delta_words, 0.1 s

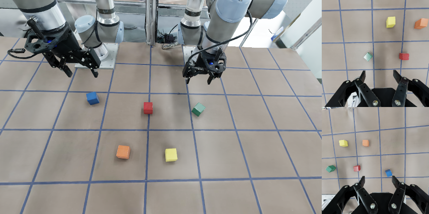R -246 384 337, 6 100 -5, -100 6 2, 88. L 186 460 391, 0 100 0, -100 0 -2, 88. Camera 707, 5 87 50, 100 -6 0

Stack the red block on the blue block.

L right 5 up 7 tipaway 0 close 1
